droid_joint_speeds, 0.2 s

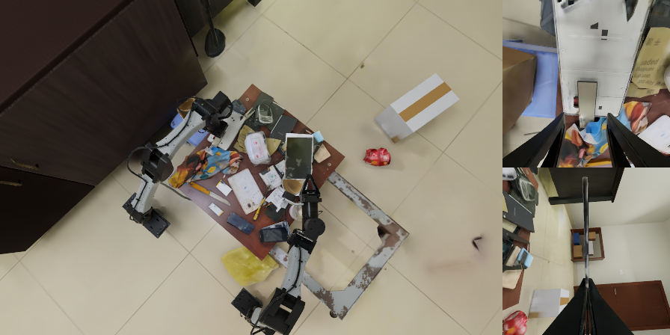R joints 13 111 67 44 -27 -90, 527 -115 244, 77 63 -1, 1 0 100, 3. L joints 1 138 126 -77 5 -9, 472 302 75, 2 -8 -100, 17 -98 8, 50. Camera 302 -34 1282, 12 10 -99, 64 -77 0

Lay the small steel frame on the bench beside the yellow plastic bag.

[0.00, 0.00, 0.00, 0.00, 0.00, 0.00, 1.00, 0.00, 0.02, 0.01, 0.00, 0.00, 0.00, 0.50]
